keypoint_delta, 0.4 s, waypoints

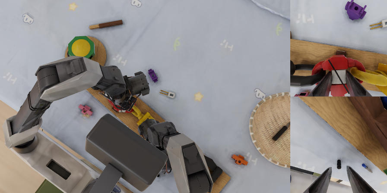R 47 1153 -58, 1 87 -49, 100 0 2, 33. L -86 1140 196, 0 100 -1, 86 0 -51, 27. Camera 1190, 0 98 18, 100 0 0

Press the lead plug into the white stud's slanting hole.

R501512492496498499505498498 L500500500477500513523500486
